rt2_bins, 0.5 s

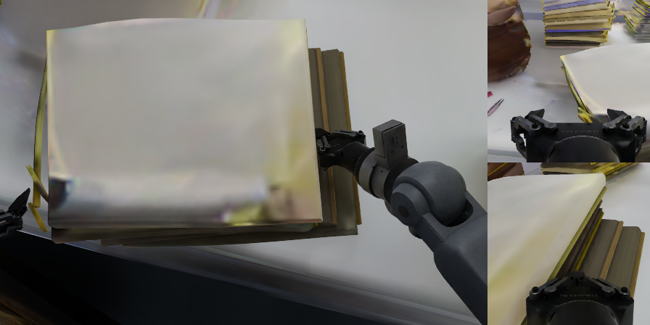R 520 -159 93, 66 43 -62, 39 -90 -21, 0. L 418 328 239, 79 -25 -56, -28 -96 2, 102. Camera 103 -8 1076, 35 -3 -94, -9 -100 0

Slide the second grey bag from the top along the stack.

0 134 139 151 128 128 128 255 128 128 128 128 128 128 0
